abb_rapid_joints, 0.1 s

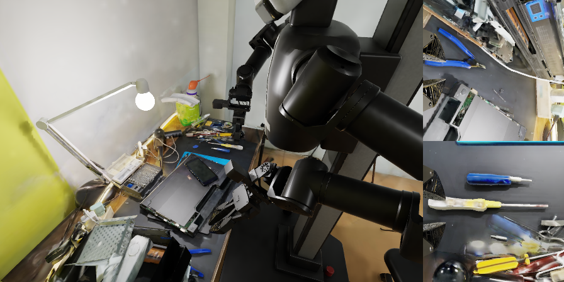R joints -67 -69 109 -130 -130 20 -61, 212 -224 45, -1 0 -100, 6 -100 0, 29. L joints 66 23 -3 -149 31 23 50, 190 303 100, 63 35 -69, 36 -92 -14, 22. Camera 85 662 717, 23 -76 -61, -96 -29 0
T_ROB_R: MoveAbsJ [-66.8,-69.4,108.7,-129.7,-129.8,19.5,-61.0], vmax, fine, tool0;
T_ROB_R: g_MoveTo 29.3;
T_ROB_L: MoveAbsJ [66.3,23.0,-3.1,-149.3,31.5,22.8,49.8], vmax, fine, tool0;
T_ROB_L: g_MoveTo 21.8;

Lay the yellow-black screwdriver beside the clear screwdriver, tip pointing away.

T_ROB_R: MoveAbsJ [-70.8,-70.3,107.3,-124.6,-130.4,28.6,-57.5], vmax, fine, tool0;
T_ROB_R: g_MoveTo 30.1;
T_ROB_L: g_MoveTo 22.7;
